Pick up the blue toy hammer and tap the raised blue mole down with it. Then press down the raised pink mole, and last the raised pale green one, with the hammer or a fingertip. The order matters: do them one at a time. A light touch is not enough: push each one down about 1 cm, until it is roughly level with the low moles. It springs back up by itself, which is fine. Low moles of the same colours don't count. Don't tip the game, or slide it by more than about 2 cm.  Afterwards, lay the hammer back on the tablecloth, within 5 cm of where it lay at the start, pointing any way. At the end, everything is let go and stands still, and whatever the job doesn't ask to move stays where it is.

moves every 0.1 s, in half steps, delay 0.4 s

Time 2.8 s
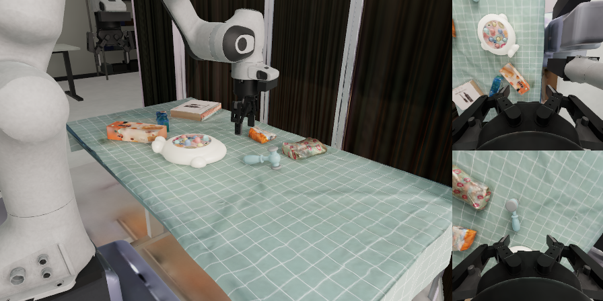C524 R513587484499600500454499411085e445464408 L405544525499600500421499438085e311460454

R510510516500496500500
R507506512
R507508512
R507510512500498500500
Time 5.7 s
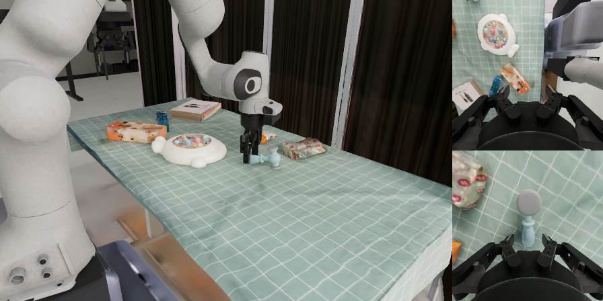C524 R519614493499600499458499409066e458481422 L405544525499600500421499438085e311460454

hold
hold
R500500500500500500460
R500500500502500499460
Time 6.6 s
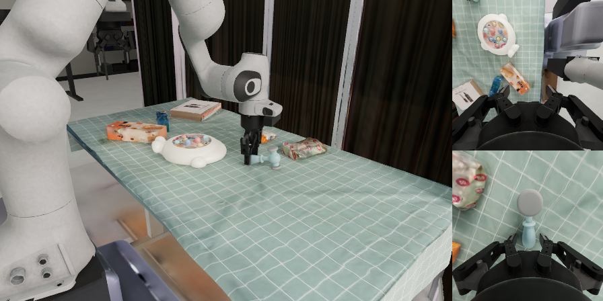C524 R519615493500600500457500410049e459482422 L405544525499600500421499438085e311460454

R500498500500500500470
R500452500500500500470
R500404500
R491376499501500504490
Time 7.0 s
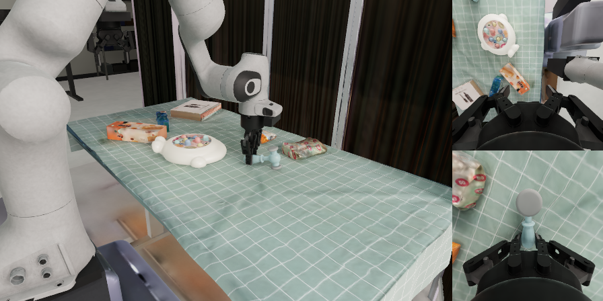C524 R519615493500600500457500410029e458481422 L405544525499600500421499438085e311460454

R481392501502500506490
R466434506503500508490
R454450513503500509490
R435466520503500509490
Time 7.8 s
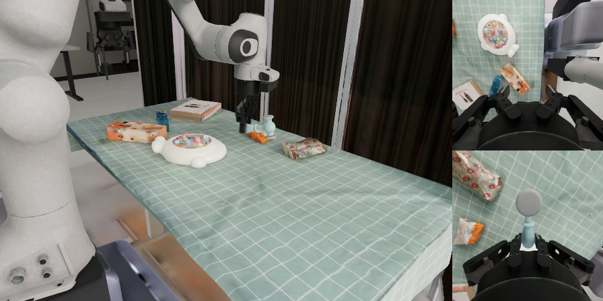C524 R512588495495600502457500410029e449469413 L405544525499600500421499438085e311460454

R430500519504500505490
R452500515
R454500515503500503490
R448502515502500506490
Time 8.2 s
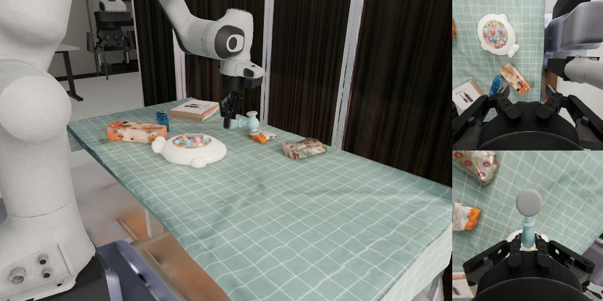C524 R499586499491600503457499410029e445466412 L405544525499600500421499438085e311460454

R427502523502500506490
R449500517
R456498514503502503490
R450500514
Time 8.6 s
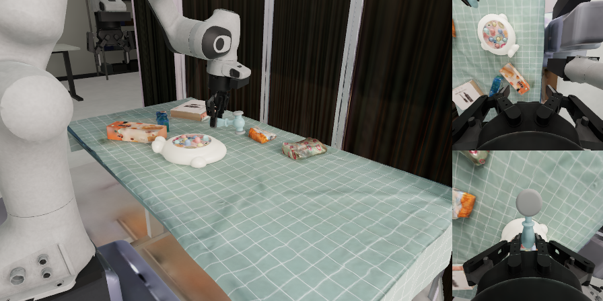C524 R488586502488599505457499409029e442464412 L405544525499600500421499438085e311460454

R429502522504500505490
R447500518
R456500514501500504490
R452500514502500506490
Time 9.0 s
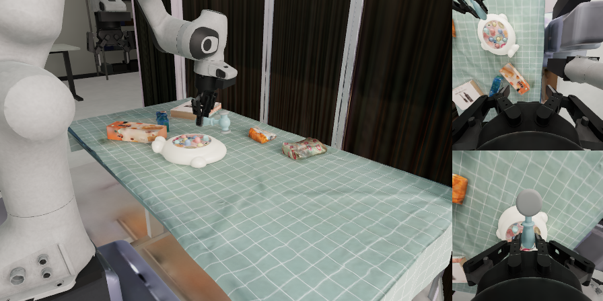C524 R477586506486599506457499410029e439464412 L405544525499600500421499438085e311460454

R429500520502500506490
R449500517
R467500510503502501490
R473500508
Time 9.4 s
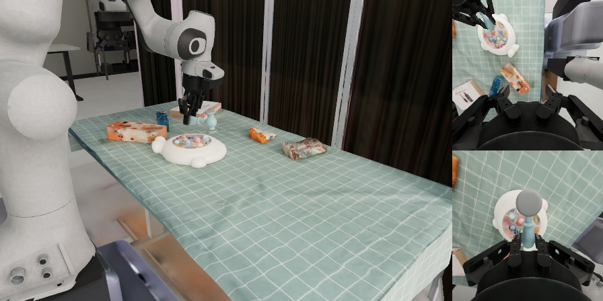C524 R466587510483598507457499410029e436463412 L405544525499600500421499438085e311460454

R466502511
R467500510
R479500508
R487500505
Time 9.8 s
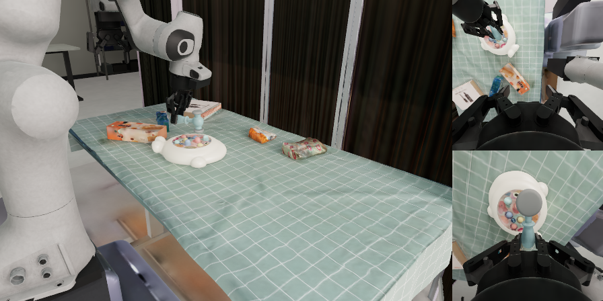C524 R456587513481598509457500410029e434463413 L405544525499600500421499438085e311460454

R487500505501500502490
R485500506
R485500506
R485500506
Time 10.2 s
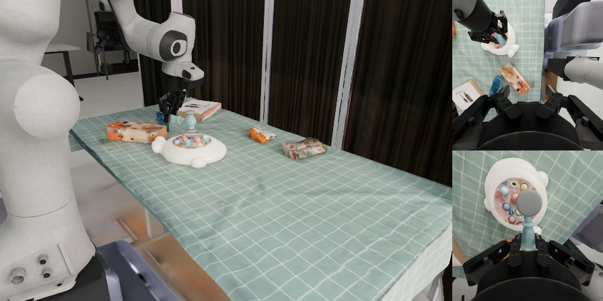C524 R450587514481598509457500410029e433462413 L405544525499600500421499438085e311460454

R489502504
R496502501
hold
hold
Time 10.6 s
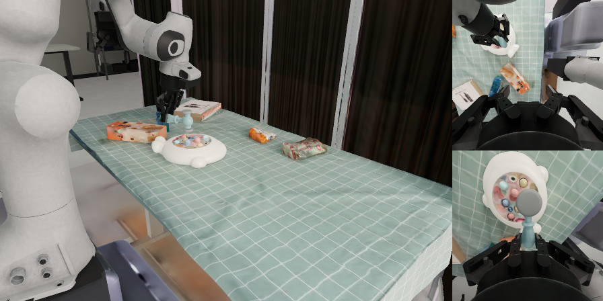C524 R447587515480598509457499410029e433462414 L405544525499600500421499438085e311460454

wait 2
R503514503
R504528505
R504526505
R504520505
R503514503
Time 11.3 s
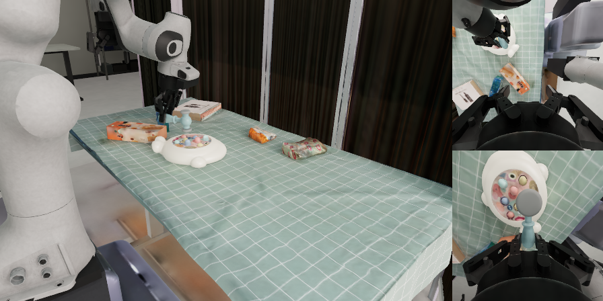C524 R446587515480598509457500410029e432463414 L405544525499600500421499438085e311460454

R503518501
R503520501
R503514501
R501512502
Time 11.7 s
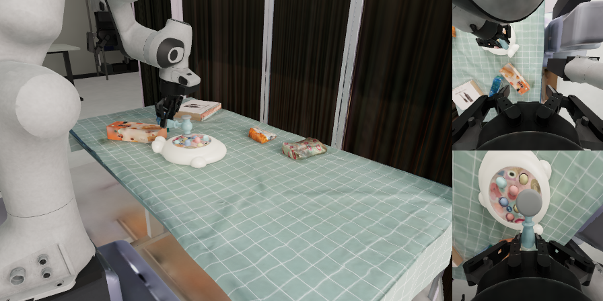C524 R447592516480597509457500410029e434464416 L405544525499600500421499438085e311460454

R501516502
R501516502
R501510502
hold
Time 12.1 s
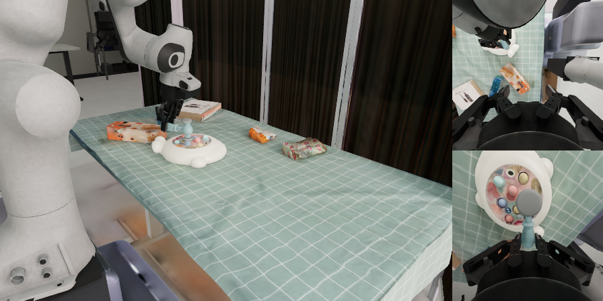C524 R447595516480597509457499410029e435466418 L405544525499600500421499438085e311460454

hold
hold
hold
R503474501
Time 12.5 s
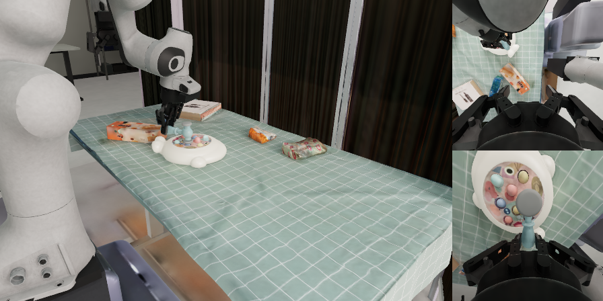C524 R447598516480597509457500410029e436467419 L405544525499600500421499438085e311460454

R505450502
R522454513
R534482522
R538510527
R524510519
R507504508
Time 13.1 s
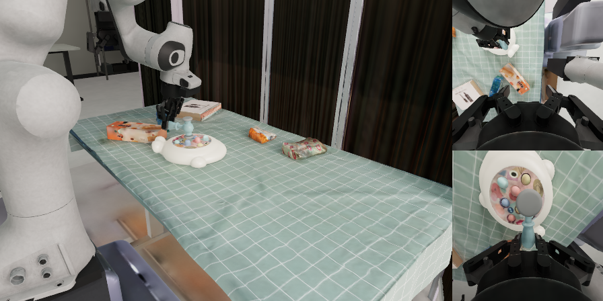C524 R448592517480598510457500410029e435466418 L405544525499600500421499438085e311460454

R500510500
R499520498
R503520501
R503514501
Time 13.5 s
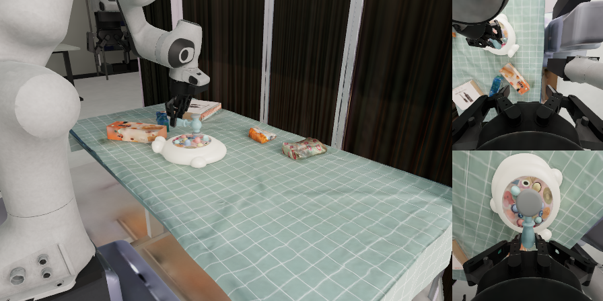C524 R454592522480597509457500410029e438468420 L405544525499600500421499438085e311460454

R503512501
R503514501
R501512502
R501506502
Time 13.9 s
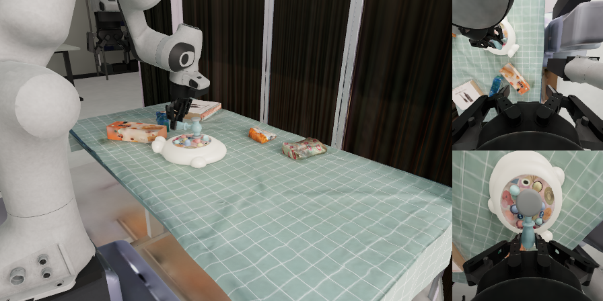C524 R454595522480597509457499410029e439469422 L405544525499600500421499438085e311460454

hold
hold
hold
R503474501
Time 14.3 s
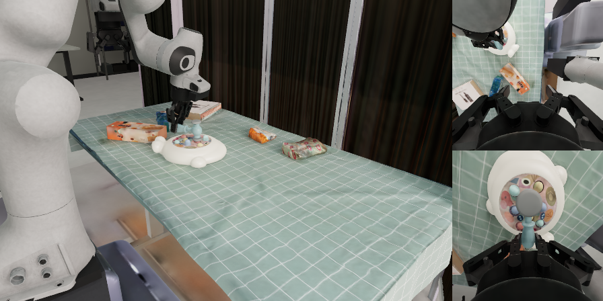C524 R454598522480597509457499410029e439470423 L405544525499600500421499438085e311460454

R505450502
R522456513
R531482521
R537510525
R523510517
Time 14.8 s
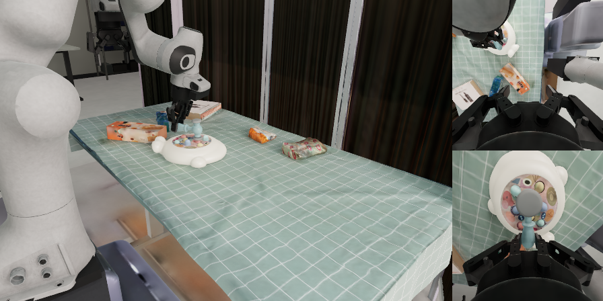C524 R455596522480598510457500410029e439470423 L405544525499600500421499438085e311460454

R507504508
R500510500
R499520498
R503518501
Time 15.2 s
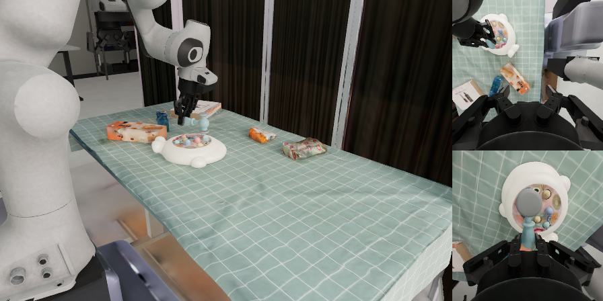C524 R461593526480598509457500410029e441471423 L405544525499600500421499438085e311460454

R503512501
R501512502
R503514501
R501512502
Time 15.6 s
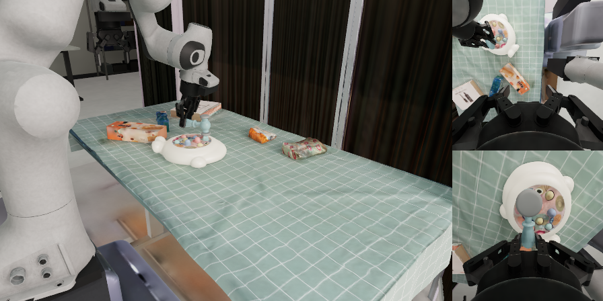C524 R461595527480598509457499410029e442473425 L405544525499600500421499438085e311460454

R501504502
hold
hold
hold
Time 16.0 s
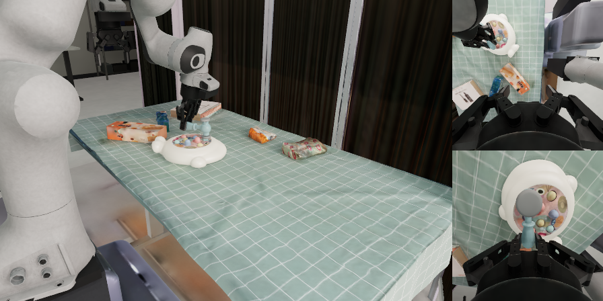C524 R462598527480597509457499410029e443474426 L405544525499600500421499438085e311460454

R505466496
R511434494
R528428479
R541452468497500499490
R558492460497500497490
R560502461498500494490
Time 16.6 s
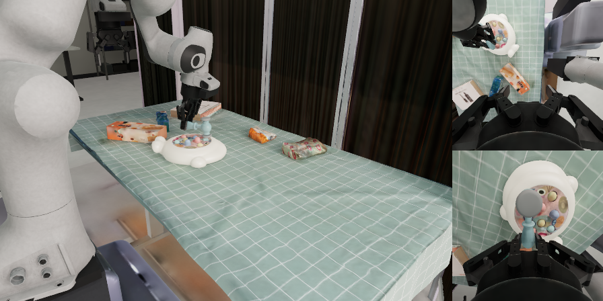C524 R463595527480598509457500410029e443474425 L405544525499600500421499438085e311460454

R550496467
R549496465499498496490
R554500463496498495490
R561504458496500495490
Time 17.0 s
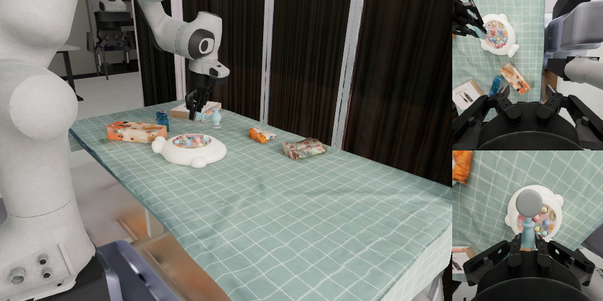C524 R472587521482598508457500410029e442469420 L405544525499600500421499438085e311460454

R560502461498500494490
R558500461
R558500461498500494490
R560500461
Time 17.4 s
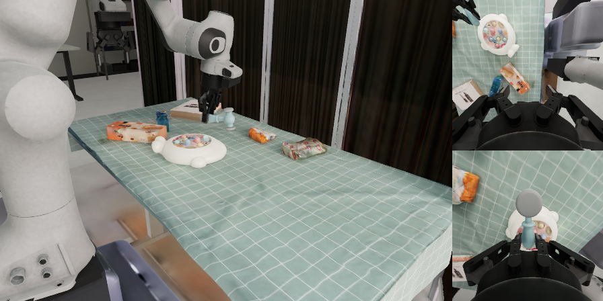C524 R484587514486599507457500410029e444469417 L405544525499600500421499438085e311460454

R558500461496500495490
R559500463496500495490
R559506463496500495490
R560512465499500496490
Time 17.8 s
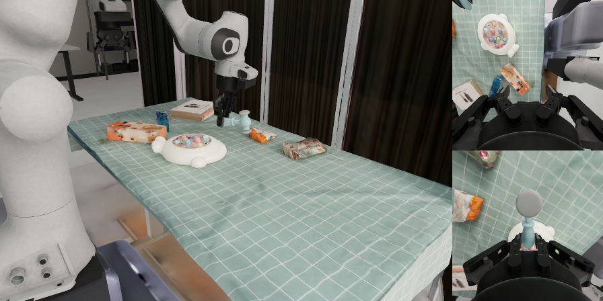C524 R497588506489599505457500410029e447469415 L405544525499600500421499438085e311460454

R547512472499500496490
R539526477498500494490
R534542481495498493490
R527566486498500494490
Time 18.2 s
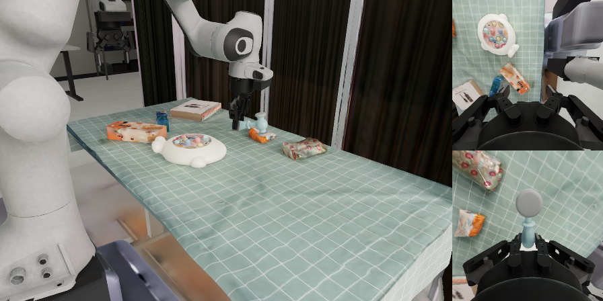C524 R510588499493600503457500410029e449469414 L405544525499600500421499438085e311460454

R514570493499500496490
R502554499
R500540500
R502532499
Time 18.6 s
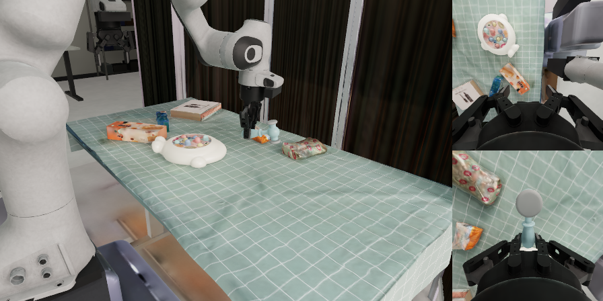C524 R518595493496600501457499410029e453472415 L405544525499600500421499438085e311460454

R502532499
R501526502
R501518502
R500514500
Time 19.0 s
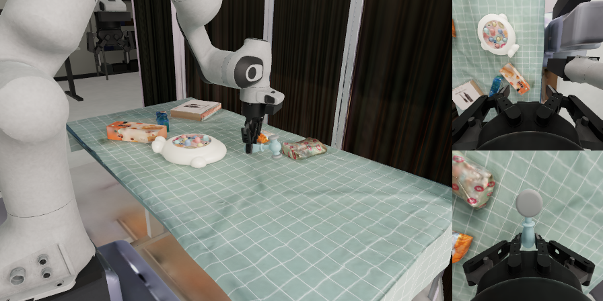C524 R519606493498600501458499409029e457477419 L405544525499600500421499438085e311460454

R500514500
R500514500
R500514500
R500512500
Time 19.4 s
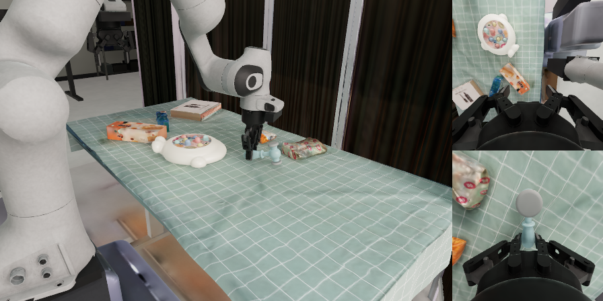C524 R519612493497600501458499409029e458480420 L405544525499600500421499438085e311460454

R500506500
hold
hold
hold
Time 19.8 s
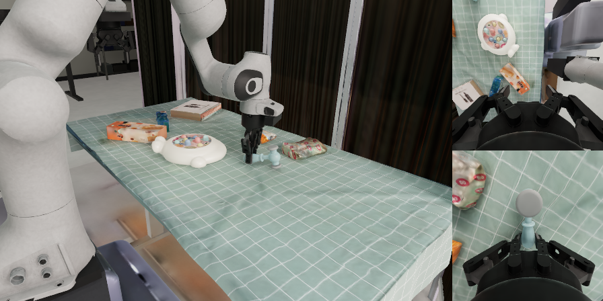C524 R519615493497600501458499409029e459481421 L405544525499600500421499438085e311460454

hold
R500498500499500498540
R500498500500500500540
R500494500500500500540
R499492498500502500540
R499472498500500500539
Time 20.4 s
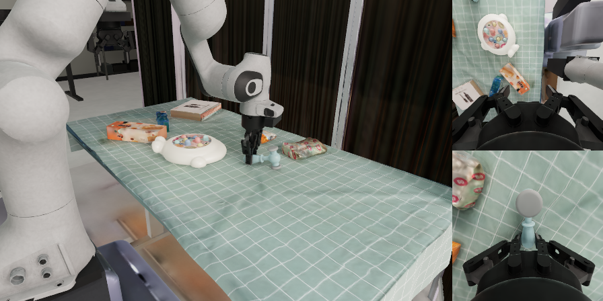C524 R519615493498600501458500409029e459482421 L405544525499600500421499438085e311460454

R497456499500500500530
R499432498500500500521
R499420498501500502513
R497416499
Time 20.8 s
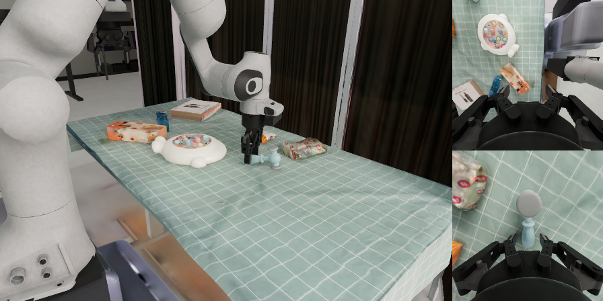C524 R519614493498600501457500410059e459481421 L405544525499600500421499438085e311460454

R497416499
R499438498
R500458500
R500486500
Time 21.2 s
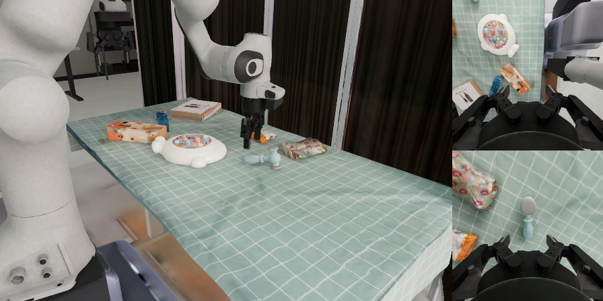C524 R520600493499600501457500410084e455474417 L405544525499600500421499438085e311460454

hold
hold
hold
hold
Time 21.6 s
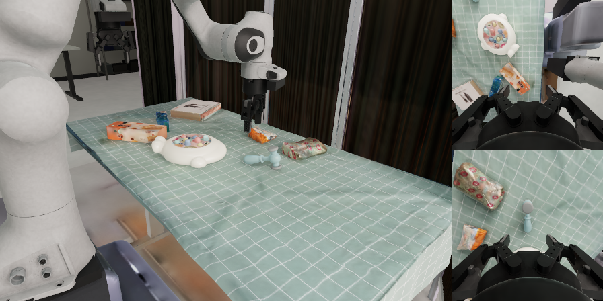C524 R520588492498600501457500410084e451470413 L405544525499600500421499438085e311460454

hold
hold
hold
hold
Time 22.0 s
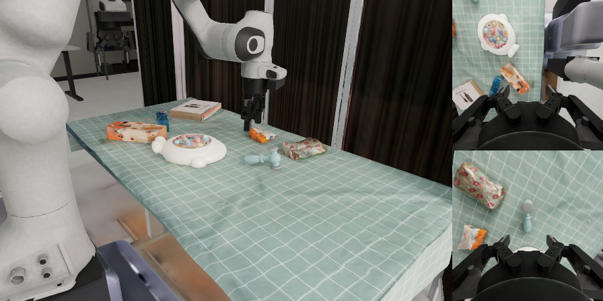C524 R520587493498600501457500410084e451470413 L405544525499600500421499438085e311460454

hold
hold
hold
hold
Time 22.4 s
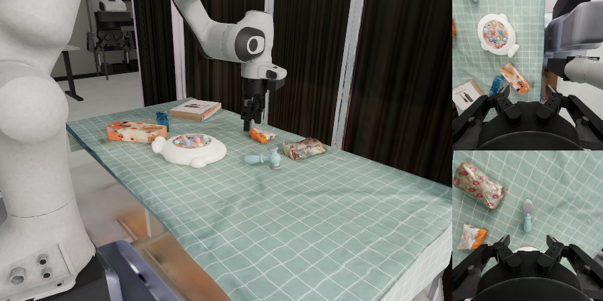C524 R519588493498600501457500410084e451470413 L405544525499600500421499438085e311460454

hold
hold
hold
hold
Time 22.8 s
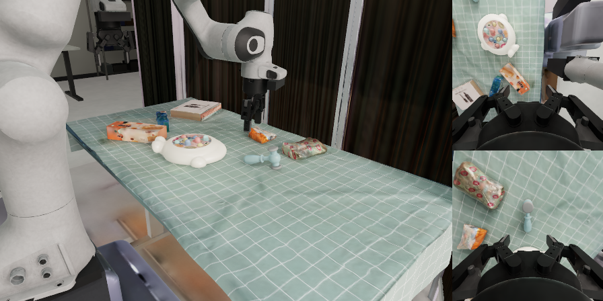C524 R520588493498600501457500410084e451470413 L405544525499600500421499438085e311460454

done
